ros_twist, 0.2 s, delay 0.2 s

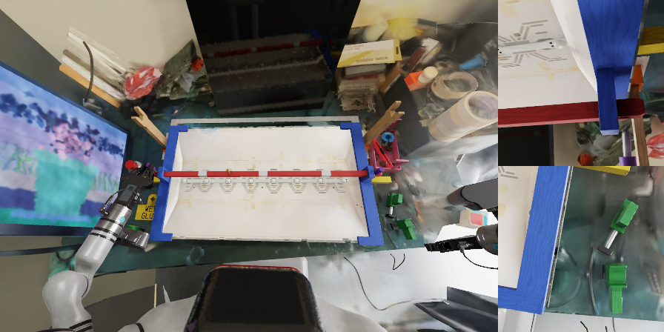R 147 -458 153, -8 -2 -100, 20 -98 1, 36. L 354 346 180, 94 -17 -30, 19 98 4, 13. Camera 146 -4 750, 35 6 -94, 2 -100 -6

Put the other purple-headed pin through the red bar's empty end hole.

right_twist: {linear: {x: 0.000, y: 0.000, z: 0.000}, angular: {x: 0.00, y: 0.00, z: 0.00}}
right_gripper: {position: 0.036}
left_twist: {linear: {x: -0.002, y: 0.001, z: -0.024}, angular: {x: 0.00, y: 0.00, z: 0.00}}
left_gripper: {position: 0.000}
